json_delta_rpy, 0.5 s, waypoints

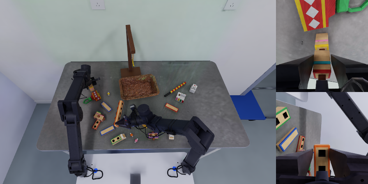R 222 97 153, -3 96 -27, -7 27 96, 31. L 565 331 81, 42 15 -90, -37 93 -2, 31. Camera -92 -8 955, 56 -2 -83, -3 -100 1

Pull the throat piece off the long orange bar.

{"right": {"position": {"x": -0.2, "y": 0.5, "z": -0.5}, "rotation": {"roll": -0.3, "pitch": -0.4, "yaw": 0.1}, "grip": 0.01}, "left": {"position": {"x": -2.0, "y": 0.1, "z": -6.0}, "rotation": {"roll": 0.0, "pitch": -0.1, "yaw": -0.1}, "grip": 0.00}}
